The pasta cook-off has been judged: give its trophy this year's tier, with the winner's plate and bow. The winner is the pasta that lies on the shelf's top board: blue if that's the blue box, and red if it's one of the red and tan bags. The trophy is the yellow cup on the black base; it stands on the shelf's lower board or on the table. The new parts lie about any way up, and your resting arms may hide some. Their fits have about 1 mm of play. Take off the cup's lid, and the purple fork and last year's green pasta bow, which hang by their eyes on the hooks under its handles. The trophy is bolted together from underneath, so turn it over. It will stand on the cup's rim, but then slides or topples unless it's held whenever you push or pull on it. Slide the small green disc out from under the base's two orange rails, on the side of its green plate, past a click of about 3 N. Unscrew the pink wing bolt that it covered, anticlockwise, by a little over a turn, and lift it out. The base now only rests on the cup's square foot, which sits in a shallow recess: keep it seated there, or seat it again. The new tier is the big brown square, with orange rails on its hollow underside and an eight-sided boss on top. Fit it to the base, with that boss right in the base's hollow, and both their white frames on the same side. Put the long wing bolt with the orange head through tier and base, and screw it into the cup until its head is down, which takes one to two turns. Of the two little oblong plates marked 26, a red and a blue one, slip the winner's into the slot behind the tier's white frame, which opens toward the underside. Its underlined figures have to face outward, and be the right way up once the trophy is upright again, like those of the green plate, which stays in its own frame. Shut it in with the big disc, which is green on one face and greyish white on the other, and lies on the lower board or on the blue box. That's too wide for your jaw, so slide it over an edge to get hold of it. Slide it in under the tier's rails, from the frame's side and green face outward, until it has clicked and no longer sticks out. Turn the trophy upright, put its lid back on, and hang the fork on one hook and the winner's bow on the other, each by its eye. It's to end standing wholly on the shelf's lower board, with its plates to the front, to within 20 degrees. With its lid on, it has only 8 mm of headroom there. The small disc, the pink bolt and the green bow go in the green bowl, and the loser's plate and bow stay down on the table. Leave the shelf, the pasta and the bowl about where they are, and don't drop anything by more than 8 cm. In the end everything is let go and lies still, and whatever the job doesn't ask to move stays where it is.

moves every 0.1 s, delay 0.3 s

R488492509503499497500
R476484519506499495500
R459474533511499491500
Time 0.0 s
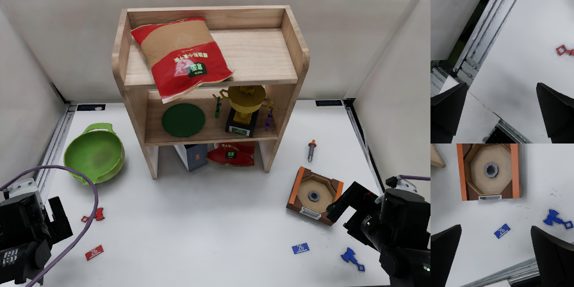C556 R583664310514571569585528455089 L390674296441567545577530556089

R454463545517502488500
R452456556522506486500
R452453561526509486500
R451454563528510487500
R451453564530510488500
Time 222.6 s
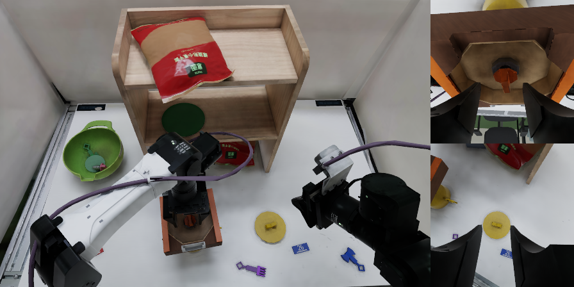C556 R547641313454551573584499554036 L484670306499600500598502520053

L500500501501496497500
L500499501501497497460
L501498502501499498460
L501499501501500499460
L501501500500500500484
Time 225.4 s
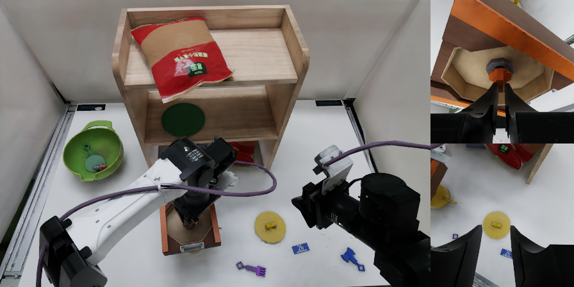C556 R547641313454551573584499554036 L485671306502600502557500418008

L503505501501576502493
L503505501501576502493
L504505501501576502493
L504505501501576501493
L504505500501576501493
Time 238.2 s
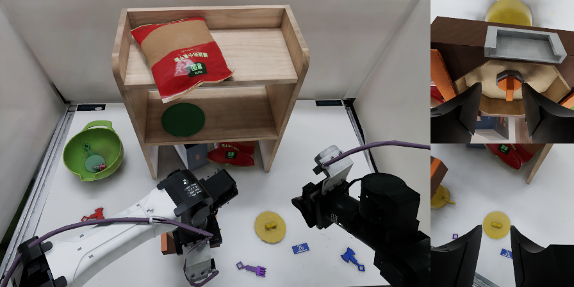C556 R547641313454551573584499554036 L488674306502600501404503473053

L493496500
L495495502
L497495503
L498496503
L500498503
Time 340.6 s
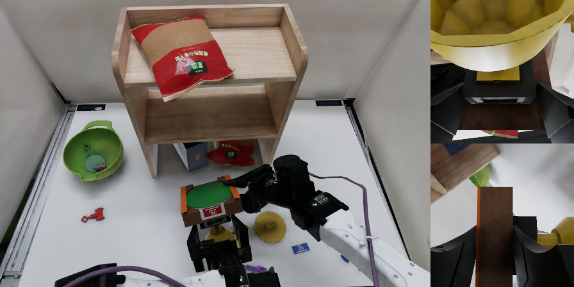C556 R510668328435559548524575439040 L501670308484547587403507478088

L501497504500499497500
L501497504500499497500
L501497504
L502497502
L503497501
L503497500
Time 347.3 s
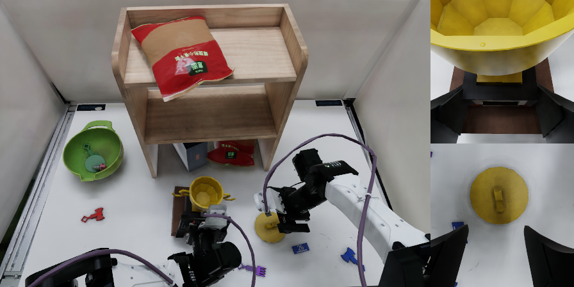C556 R547694315453587488474499597071 L492693319490521597598518507078

R498502497497499501500 L526486504502504485490
R498502496496500501500 L526487504501504485490
R499502496496500501500 L524488503501504487490
R498501496496500501500 L520492502500504490490
R498500496497500501500 L513498500499505495490
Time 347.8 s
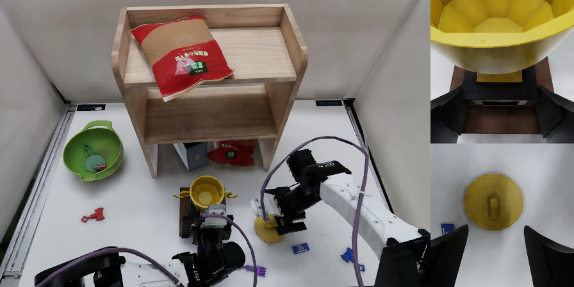C556 R546695316453587488469497595071 L495691320490520598599508508078

R498498497 L507502499498504498490
R498498498 L503504499498503500490
R498498498 L501504499
L499503499
L498502500
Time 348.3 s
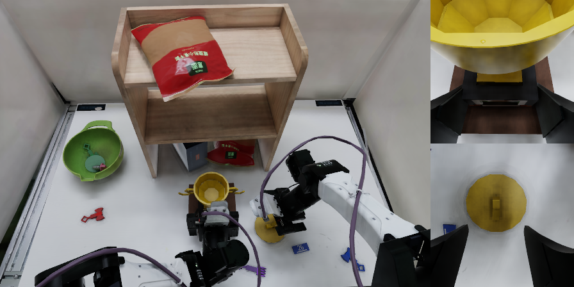C556 R546695315453587485468499595071 L500689321495520598600498505078

L497502500
L497502500
L497501500
L497501500
L497501500
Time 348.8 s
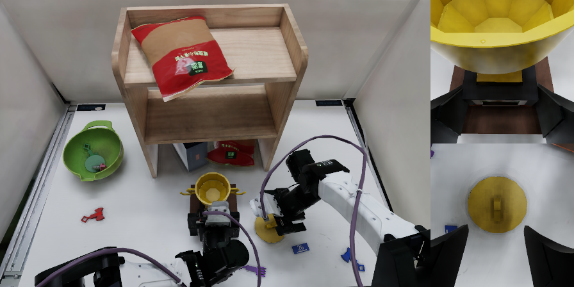C556 R545695315453587485468500595071 L500689321496520598600498504078

L497501500
L498501500
L498501499
hold
hold
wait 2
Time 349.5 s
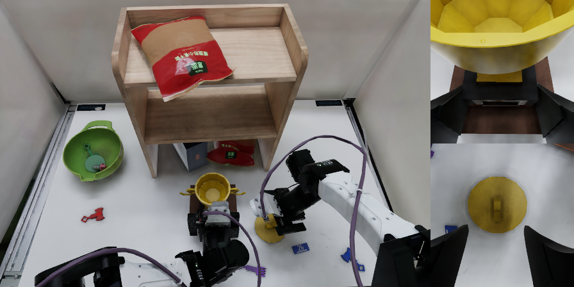C556 R545695315453587485468500595071 L500689320496521598600499504078

hold
R500500500500500500464 L499506500
R500500500500500500464 L499511501
R497508500500500500474 L499514501
R495515499 L499515500
R494519498 L499512500
R495519496 L500506500
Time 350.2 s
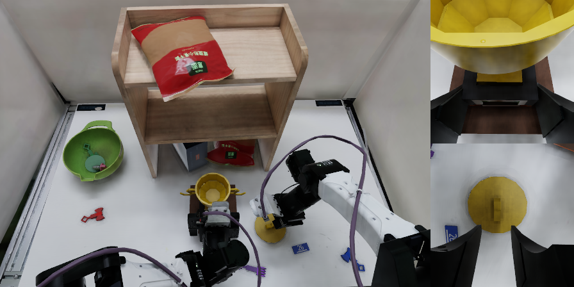C556 R545695315453587485468500595036 L500691320496521598600500504078

R496519497 L501504501501499497490
R496517499 L501504501
R497517498 L501505501
R497515497 L501505501
R498514497 L501504500
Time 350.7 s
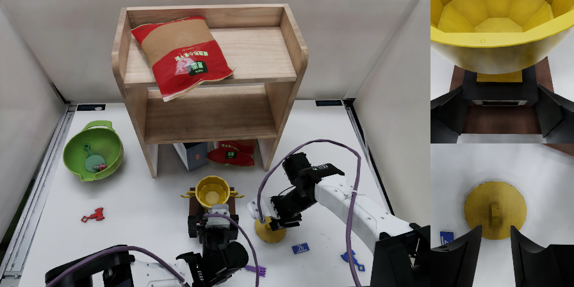C556 R544699315452587486468498595036 L500694320496521598600501504078

R498514496 L501504500
R498516496 L501505501
R498515495497501500500 L500505501
R498512496 L500504501
R499509496 L500504500
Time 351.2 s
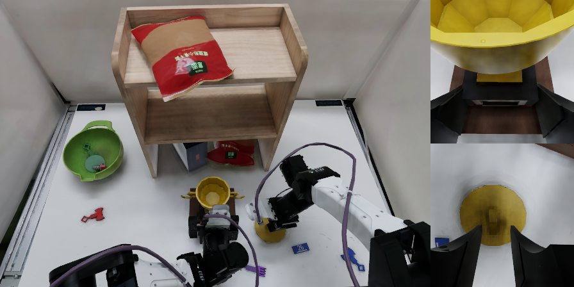C556 R543702315452587486468498595036 L500695320496521598600501504078

R499507496 L500504500
R499507495 L500504500
R500507495 L500504500
R500506495 L500504500
R500504497 L500504499
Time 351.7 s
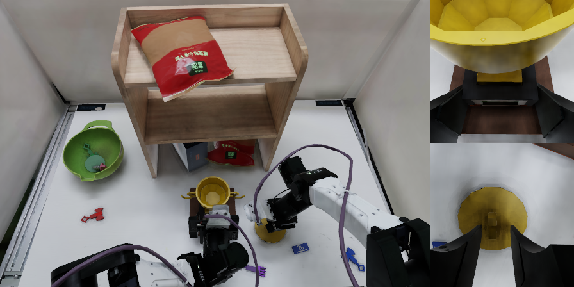C556 R542704315452587486469498595036 L500695321495521598600501504078

L500504499
L501505499
L501505499
L501505499
L501505499
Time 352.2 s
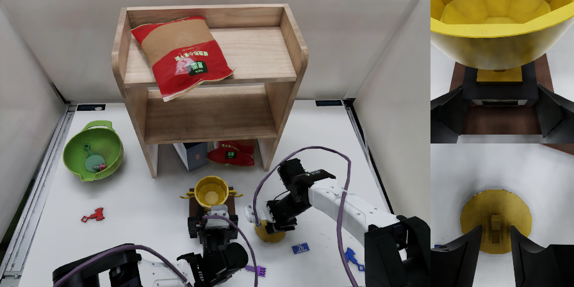C556 R542705314452586484469500595036 L500695321494519598600499506078

L501505499
R500500500500500499464 L501503499
R500500500500500499464 L501501498
R500500500500500499476
R501500500500500500491
R501500500500500500491
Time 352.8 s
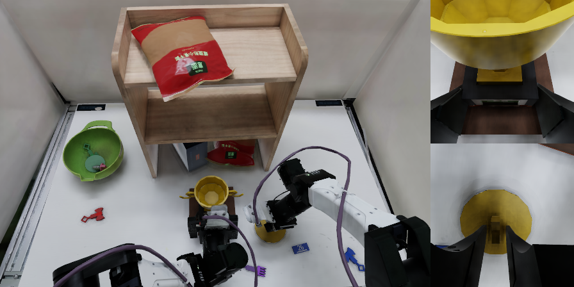C556 R542705314452586484469500595009 L500695321494519598600499506078

R501500500500500500491
L501501499498502501514
L501501499498501501511
L500500499498501501511
L498498500
L497496501501500503500
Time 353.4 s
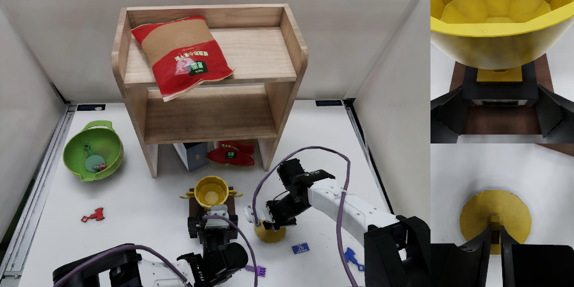C556 R542705314452586484469500595010 L500695321495520598600498505082

L498496501501500503500
L498496501501500503500
L498496500
L499496500
L499495497
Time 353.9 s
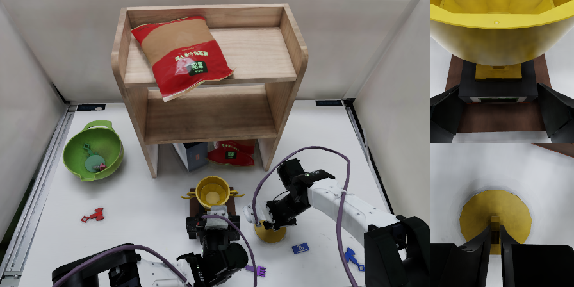C556 R542705314452586484469500595010 L500696320497522598600497504088

L499495494
L498494490
L498494487
R500493500 L498494486
R500487500 L496494485501497499500
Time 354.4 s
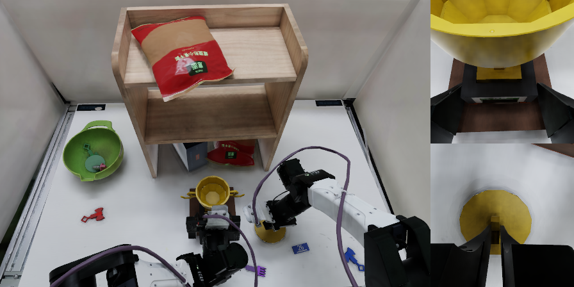C556 R542705314452586484469500595010 L500695319497522598600500503088

R500476499500501500491 L496493485501496499500
R499466498 L496491484502496498500
R496449498502505500491 L496483481502495497500
R494435497504508501491 L496476479502495496500
R488422494504514501491 L480474480498488491500
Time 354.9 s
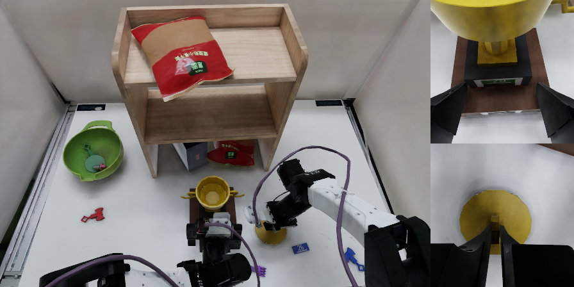C556 R542704312453586481469504595010 L500694313499523597600502501088

R484415491502518500491 L462477482495482486500
R476414492500523500491 L436486487490472481500
R472416493498527499491 L416495489486467478500
R465424499497532499491 L404502492481461474500
R459430504497536499491 L398504496478458470500
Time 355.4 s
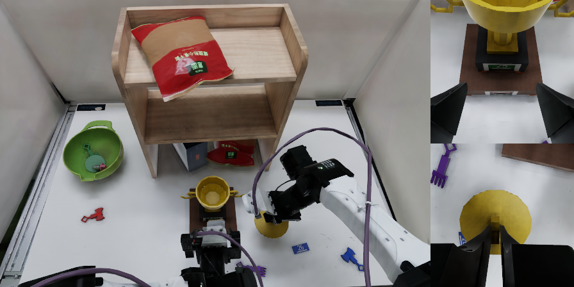C556 R536678312449586491480498598010 L496686305493529596599490510088

R450448516498540499491 L398509497477456469500
R442465526497542498491 L401518495475458470500
R445490534498540498491 L409523497473459469500
R449501540500536499491 L416526499472461468500
R462506538503530501491 L424529503472464467500
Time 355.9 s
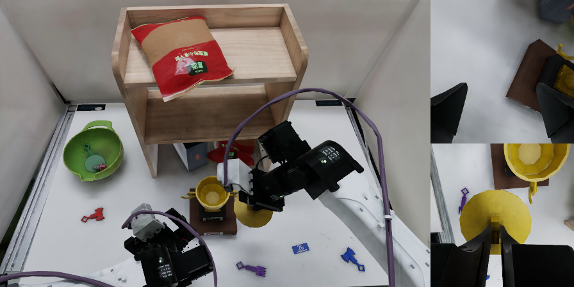C556 R517654311449586505511501599010 L461683306467556576571462559088

R470502537507524503491 L431531505471468467500
R480494530509517504491 L441533512473472464500
R486487524510511505491 L448532519475474462500
R489483519509507505491 L459526530481477463500
R490483517509505505491 L465519538487479466500
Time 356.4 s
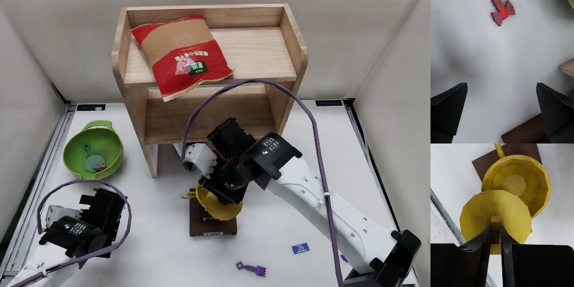C556 R504662319458590513539505592010 L423690307462587531505468595088

R491483517509504505491 L476515535492483472500
R492485516509504504491 L481511530494485477500
R493486514508503504491 L493507517496491484500
R495490510506502503491 L501504506496495490500
R497495505503501502491 L505501500497498494500
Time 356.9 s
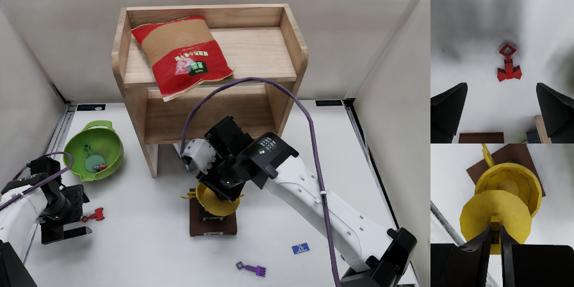C556 R502660321458589518544503590010 L404700319492600505467492594088

R499498501 L504500499498498496500
L502500501498498497500
R501499498 L501500501499498497500
R501499498 L501500501499498498500
R501499498
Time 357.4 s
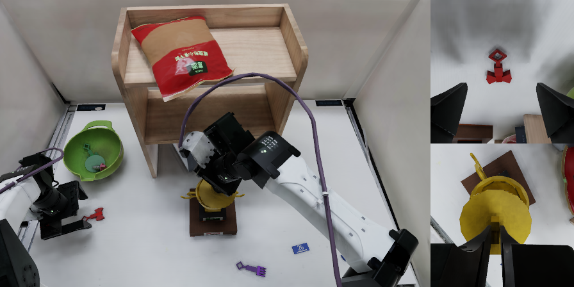C556 R501658324455586523546500589010 L404701320498600503464497593088

R501499498 L500502500
R501499498
R501499498
R501499498
R501499498
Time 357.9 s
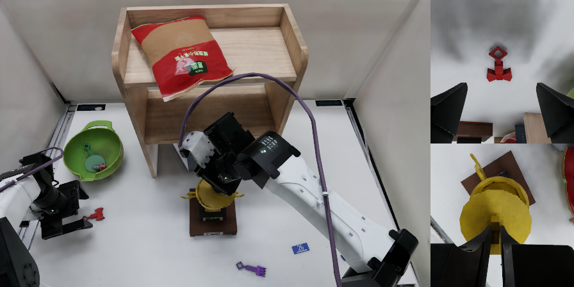C556 R501658324455586523546500589010 L405701320500600502463498593088

R501499498
R498503501 L499500500500500500460
R495507504 L499500500500500500460
R492510507 L499500500500500500460
R489513510 L500500500500501500481
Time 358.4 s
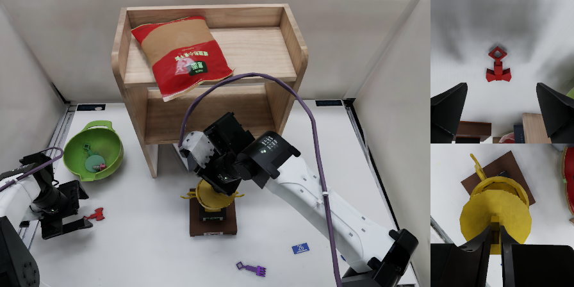C556 R501658324455586523546500589010 L405701320500600502462498593078

R489515510 L500507498499501500486
R490515509 L500513497499502499495
R492513507 L500517497
R493512505 L500520496
R494514504 L502520495
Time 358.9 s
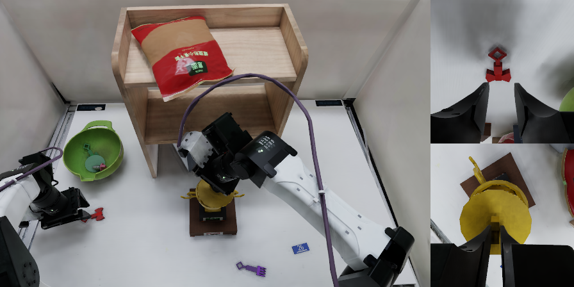C556 R499660325456587523545500589010 L405701320501600501462499592032

R495515504 L503517494499503500500
R497517503 L503516495499503500500
R498518502 L503516496499503500500
R498518502 L503516495499503500500
R498518502 L503514494499503499500
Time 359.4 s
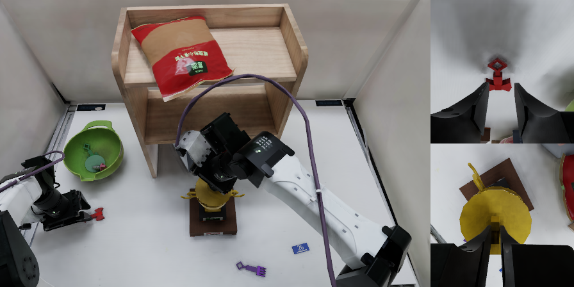C556 R498660326454585524545499589010 L404705320501600501461499592032

R497517502 L503511494499503500500
R498516502 L503509494499503500500
R498514502 L504509493
R498511502 L504509492498502499500
R498510502 L504508492498502499500
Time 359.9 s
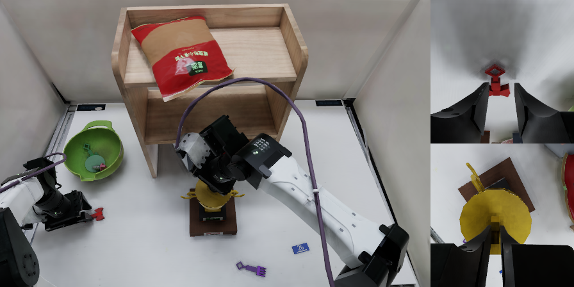C556 R498662326455586524545499589010 L404707321501600502462499592032

R498510501 L503507494
R498510501 L502504497
R499510501 L501502499
R499508501
R499506501
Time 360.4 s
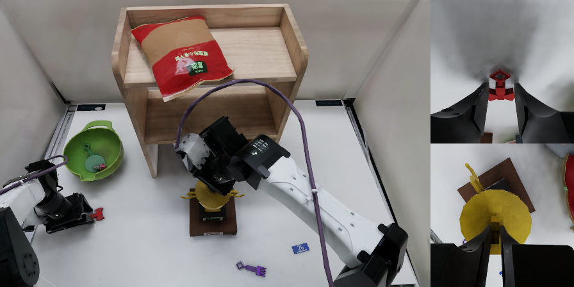C556 R498664326455586524545499589010 L404709319501600500463500593032

R499505500
R499503500
R500502500
R500502500
R500502500
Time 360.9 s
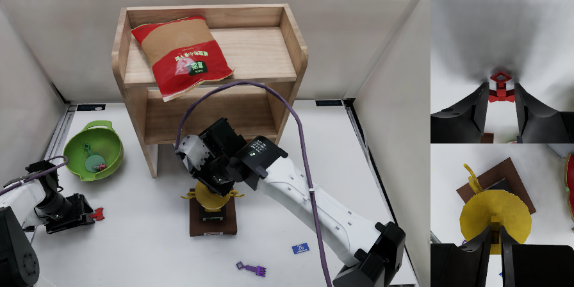C556 R498665327455586523545500589010 L404709319501600500464500593032

R500502500
R500502500
R500502500
R500502500
R500502500
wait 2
R500502500500501499523 L500500500500500500468
R500502500500501499523 L500500500500500500468
R500502500500501499521 L500500500500500500478
R502499499 L500500500500500500489
R503499500 L500500500500500500489
R503499500 L500500500500500500489
R503499500
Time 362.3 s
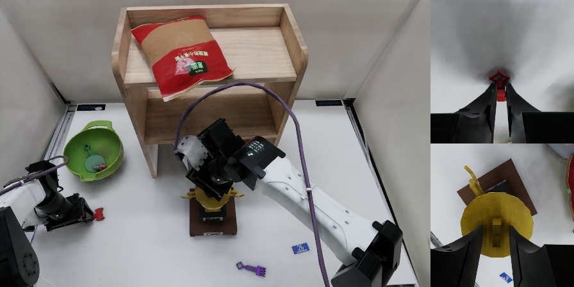C556 R497666327455586523545500589032 L404709319501600501464500593011

R506488498
R508477496
R514469490500500499500
R517462486500499499500
R524469475500497497500
R531475465499496495500
R539485452498494492500
R546493443498492489500
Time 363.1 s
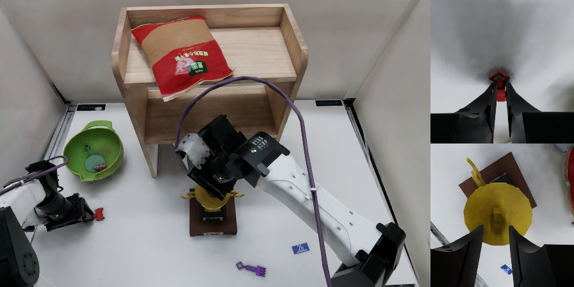C556 R500661324459589521546500589032 L404709319501600501464500593011

R546509437497490486500
R544522438496489484500
R539537444495489483500
R533546452495489483500
R525553461496490485500
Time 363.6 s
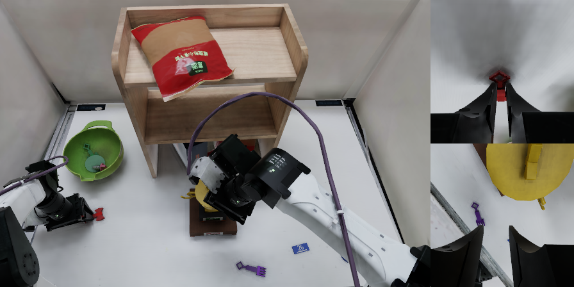C556 R514665305472595512539500592032 L404709319501600501464500593011

R515556470498490487500
R505553482500492492500
R497549491501493495500
R492542499501496497500
R490536502501497498500
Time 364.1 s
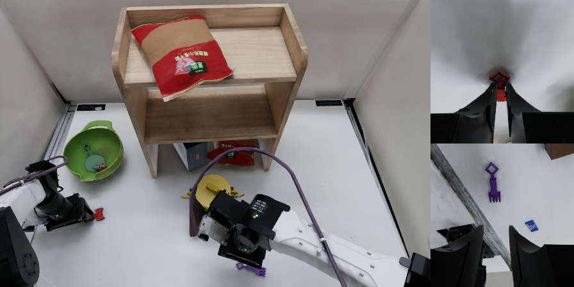C556 R526688287496600499526502597032 L404709319501600501464500593011

R492520504
R493507503
R496499502
R499497501
R500497500
